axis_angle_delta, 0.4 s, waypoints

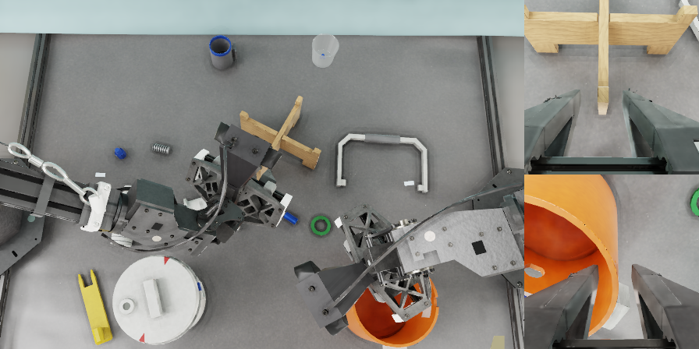R -79 -166 120, 0 0 -100, 86 51 0, 21. L 73 2 95, 63 -33 -70, -47 -88 0, 28. Camera -145 -12 810, 28 1 -96, 2 -100 0

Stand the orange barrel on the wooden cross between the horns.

right position: 0.0 -0.1 -0.4; rotation: -0.40 -0.62 -0.67 0.2; gripper: 2.0
left position: 0.0 0.0 0.0; rotation: -0.40 -0.01 -0.91 0.1; gripper: 2.8
